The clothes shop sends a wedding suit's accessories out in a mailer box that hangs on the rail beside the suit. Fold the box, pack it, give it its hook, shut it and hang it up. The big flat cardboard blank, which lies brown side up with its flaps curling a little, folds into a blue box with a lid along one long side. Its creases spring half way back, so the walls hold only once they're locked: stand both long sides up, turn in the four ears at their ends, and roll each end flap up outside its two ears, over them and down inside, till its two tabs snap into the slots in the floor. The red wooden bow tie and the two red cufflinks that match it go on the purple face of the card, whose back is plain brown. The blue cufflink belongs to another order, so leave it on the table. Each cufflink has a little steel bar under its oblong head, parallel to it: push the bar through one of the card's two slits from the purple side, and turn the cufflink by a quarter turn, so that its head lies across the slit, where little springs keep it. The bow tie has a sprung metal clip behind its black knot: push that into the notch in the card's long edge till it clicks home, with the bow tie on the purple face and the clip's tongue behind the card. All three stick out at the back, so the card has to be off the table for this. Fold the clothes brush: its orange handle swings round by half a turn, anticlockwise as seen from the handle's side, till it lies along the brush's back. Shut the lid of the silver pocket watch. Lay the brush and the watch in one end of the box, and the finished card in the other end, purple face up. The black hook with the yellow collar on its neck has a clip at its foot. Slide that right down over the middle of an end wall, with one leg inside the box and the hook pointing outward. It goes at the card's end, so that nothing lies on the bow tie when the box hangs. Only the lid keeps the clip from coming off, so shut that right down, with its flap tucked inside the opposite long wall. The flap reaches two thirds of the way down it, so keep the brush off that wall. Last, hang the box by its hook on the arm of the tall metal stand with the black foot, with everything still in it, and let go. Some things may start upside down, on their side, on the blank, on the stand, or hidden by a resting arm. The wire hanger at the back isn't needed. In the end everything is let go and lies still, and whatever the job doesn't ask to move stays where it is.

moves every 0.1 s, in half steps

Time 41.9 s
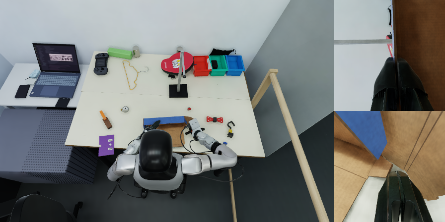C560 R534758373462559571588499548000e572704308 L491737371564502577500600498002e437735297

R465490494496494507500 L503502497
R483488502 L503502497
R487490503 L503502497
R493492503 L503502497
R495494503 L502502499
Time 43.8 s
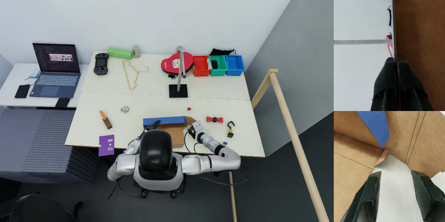C560 R539754368456555571586502552036e574699303 L491737371564502576500600498002e437735297

R545476484513492507500
R552474498515492508500
R563478505516492510500
R574482507515494508500
R565484528516492510500
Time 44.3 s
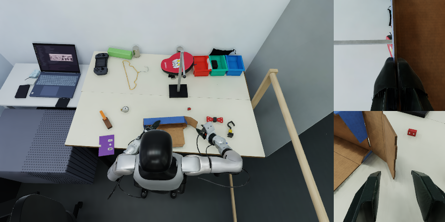C560 R550749368446542573581502558036e574698301 L491737371565502576500600498002e437735297

R559486547518490512500
R550494543512494509500
R538500548509494504500
R523502561509494504500
R518506554507496504500
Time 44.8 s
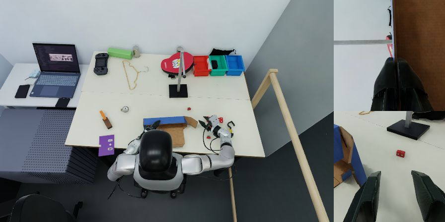C560 R554746381436527572576502566036e570709309 L491737371565502576500600498002e437735297

R503514521500496498500
R476520498498490500500
R457516471500484500500
R457518449500484500500
R458512436500484498500
